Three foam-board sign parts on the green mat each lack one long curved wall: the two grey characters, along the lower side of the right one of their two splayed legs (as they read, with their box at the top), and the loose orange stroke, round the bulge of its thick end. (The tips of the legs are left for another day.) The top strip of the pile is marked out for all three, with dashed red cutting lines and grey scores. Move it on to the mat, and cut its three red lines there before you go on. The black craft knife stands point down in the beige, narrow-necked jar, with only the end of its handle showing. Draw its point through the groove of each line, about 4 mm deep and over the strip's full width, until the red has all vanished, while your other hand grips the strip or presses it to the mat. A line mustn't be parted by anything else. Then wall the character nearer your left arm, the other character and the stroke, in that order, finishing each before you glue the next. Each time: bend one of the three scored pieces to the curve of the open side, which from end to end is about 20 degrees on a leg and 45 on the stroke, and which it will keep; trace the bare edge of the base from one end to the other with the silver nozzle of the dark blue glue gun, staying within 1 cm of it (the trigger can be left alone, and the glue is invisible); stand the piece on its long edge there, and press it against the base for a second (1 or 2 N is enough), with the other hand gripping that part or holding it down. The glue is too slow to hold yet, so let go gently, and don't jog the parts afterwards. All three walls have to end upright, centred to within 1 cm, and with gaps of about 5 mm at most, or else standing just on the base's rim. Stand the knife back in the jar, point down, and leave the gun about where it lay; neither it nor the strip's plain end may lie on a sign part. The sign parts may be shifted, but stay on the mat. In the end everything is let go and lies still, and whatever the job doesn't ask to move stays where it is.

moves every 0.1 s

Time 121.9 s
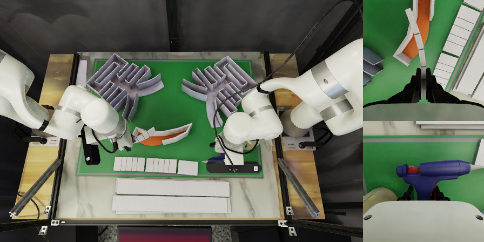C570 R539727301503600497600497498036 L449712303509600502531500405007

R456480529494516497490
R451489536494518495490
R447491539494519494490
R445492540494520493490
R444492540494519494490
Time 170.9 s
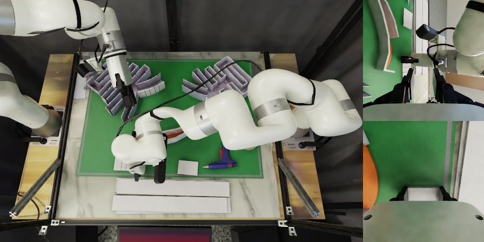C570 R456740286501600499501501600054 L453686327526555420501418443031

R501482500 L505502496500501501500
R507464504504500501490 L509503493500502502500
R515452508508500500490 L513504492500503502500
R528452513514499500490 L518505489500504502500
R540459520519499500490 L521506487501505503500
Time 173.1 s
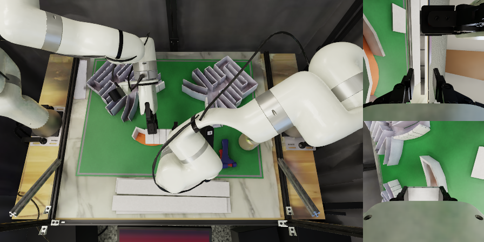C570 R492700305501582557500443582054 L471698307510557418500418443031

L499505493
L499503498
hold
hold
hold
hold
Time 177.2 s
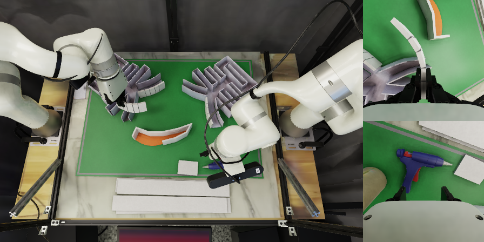C570 R534718296501600510597497525063 L436710341507597477457483411007

R534527500487527503500 L467507526519502499494
R524525502492517501500 L476505518513501499494
R514522504497507500500 L485503511508501499494
R505512501499503500500 L493502505504500500494
R503504501 L498501500
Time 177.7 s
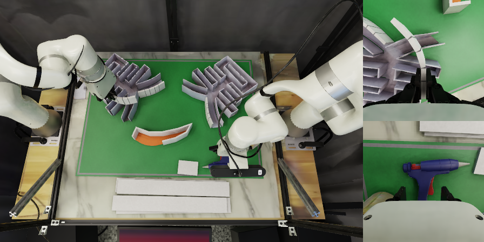C570 R542728297500600499600501503063 L427712349508600495456499410007

hold
hold
R500506500
R500513500
R502521501
R502526501500499499500
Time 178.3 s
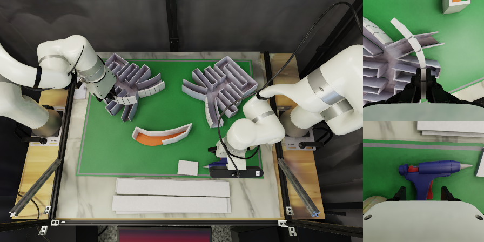C570 R541734296499600499600501504063 L427712349508600495456499410007

R503522501
R503515501
R501507500
R501502500
hold
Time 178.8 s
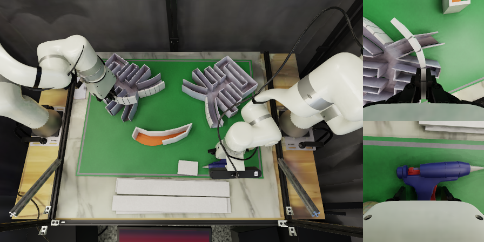C570 R542739297500600499600500504063 L427712348508600495456499410007

hold
R500500500500500500460
R500500500500500500460
R500500500500500500469
R500500500500500500486
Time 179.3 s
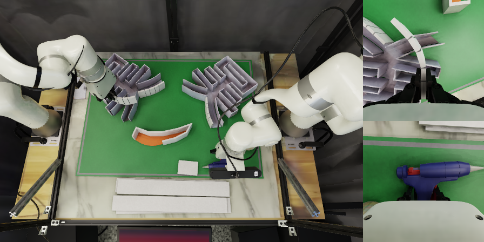C570 R542739297500600499600500504036 L427712348508600495456499410007

R500500500500500500486
R500500500500500500486
R500491500
R500481500
R489468499499504500490
R481459499498508499490
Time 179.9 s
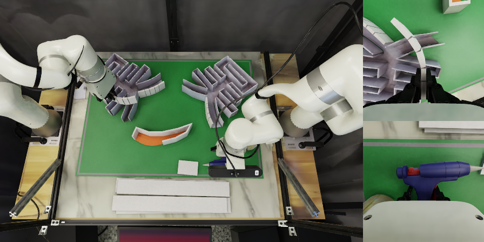C570 R541730297503600499600497500036 L427712348508600495456499410007

R459466497496517497490
R443478496495525494490
R434486497495528492490
R429488496495530493490
R427490496495531493490
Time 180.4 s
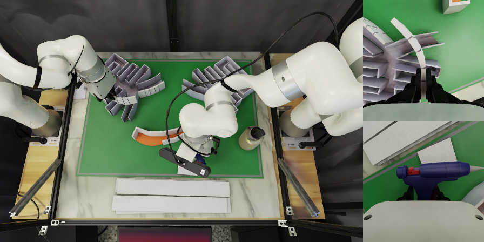C570 R516721295513598488588483456036 L427712348508600495456499410007

R427490497494530492490
R427489497494530492490
R427489497495531493490
R432490498495528494490
R437491499495525494490
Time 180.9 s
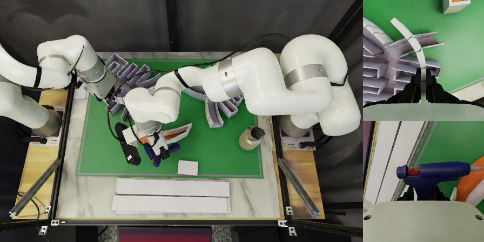C570 R478717293517593467540463416036 L427712348508600495456499410007

R454493499497518496490
R468495499498511499490
R484496499499505500490
R495499502
hold
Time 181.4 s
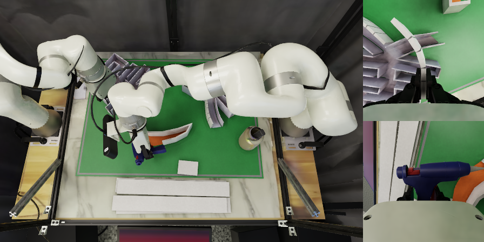C570 R467715292515591462526460412036 L427712348508600495456499410007

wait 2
R500508500
R500517500
R502529499
R502536500
R503530500
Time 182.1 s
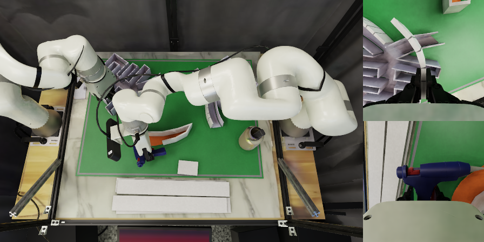C570 R467727292514592462526460412036 L427712348508600495456499410007

R502520500
R505508497
R510502494
R514499492
R516500492
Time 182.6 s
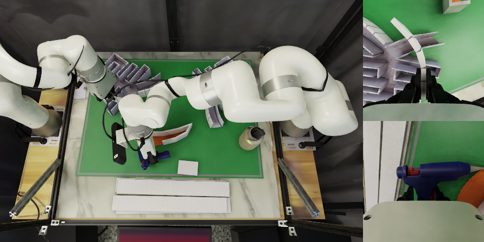C570 R471730290514592462526460412036 L427712348508600495456499410007

R519501493
R519501494
R520501495
R520501495
R520500497
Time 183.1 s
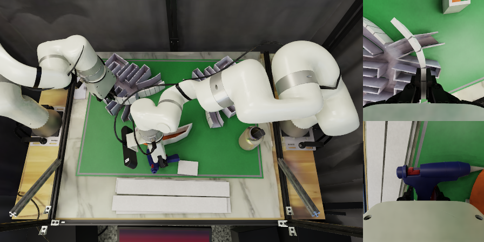C570 R481730287514592462526460412036 L427712348508600495456499410007

R520500499
R520501500
R521501500
R521501502
R520500503
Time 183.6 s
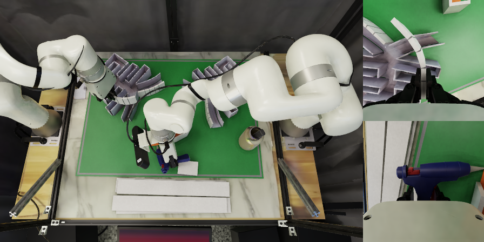C570 R491730287514592462526460412036 L427712348508600495456499410007

R517501503
R515501503
R509501502
R503500500
hold
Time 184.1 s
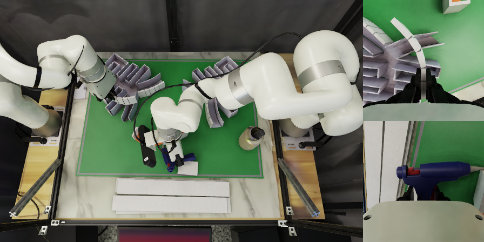C570 R495731288514592462526460412036 L427712348508600495456499410007

hold
R500490500
R500479500
R499464501500499501490
R500455501500498501490
R510469502501490505490
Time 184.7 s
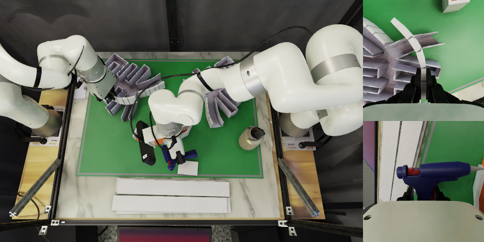C570 R496717288516591463527460413036 L427712348508600495456499410007

R522488504503481507490
R542506505506471508490
R552513507507463511490
R561516507508460511490
R562517509508459511490
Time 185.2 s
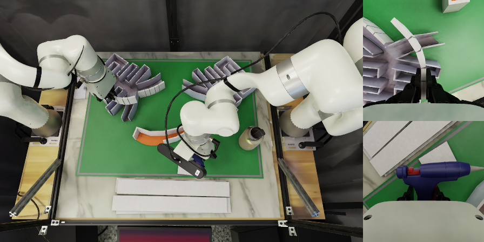C570 R519719292511598485585483451036 L427712348508600495456499410007

R562519509508460510490
R561520509508460510490
R547531507506471508490
R533543505504482505490
R521539505503491500490
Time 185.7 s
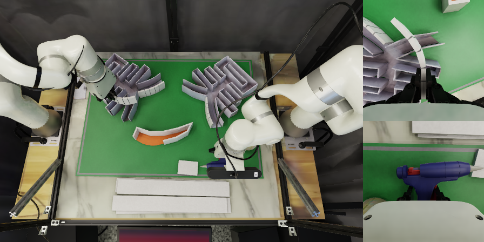C570 R541734296499600499600501503036 L427712348508600495456499410007

R510530503
R502515501
R502505501
hold
hold
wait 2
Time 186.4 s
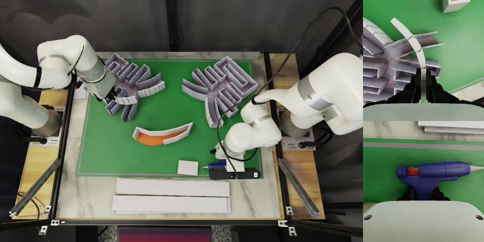C570 R542739296500600500600500503036 L427712348508600495456499410007

R500500500500500500534
R500499500500500500534
R500491500500500500527
R500482500500500500509
R497472500499502501500 L501500498
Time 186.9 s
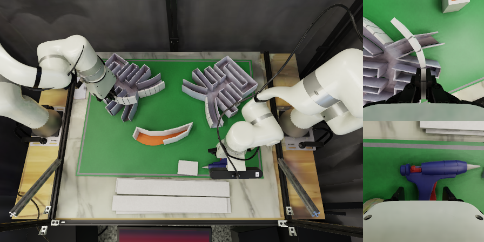C570 R542734296501600500600499503069 L427712348508600495456499410007

R496467501499505501500 L502500496
R490476504500514501500 L505500493
R485488506500522501500 L506501491
R482495509500529500500 L508501488
R479496511501535500500 L510501485
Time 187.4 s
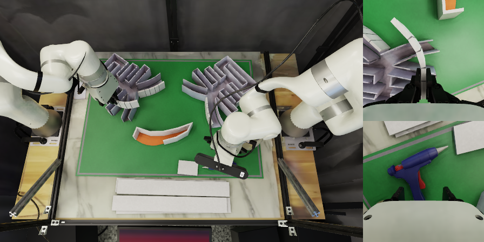C570 R536726300500600500592500461069 L430713343508600495456499410007

R478495512501536500500 L512501482
R478495511500536500500 L513501480
R478495511500536500500 L514501478
R478496512500536500500 L514502477500500500494
R477495512500537500500 L514502477
